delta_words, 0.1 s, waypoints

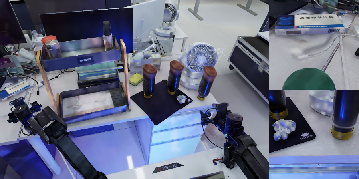R 399 764 638, -21 26 94, 98 3 21, 88. L -617 779 675, -62 22 75, 77 -1 63, 76. Camera 867, 0 69 73, 100 0 0

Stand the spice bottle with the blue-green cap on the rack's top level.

R right 0 L left 8 down 3 away 10 tipaway 0 open 1
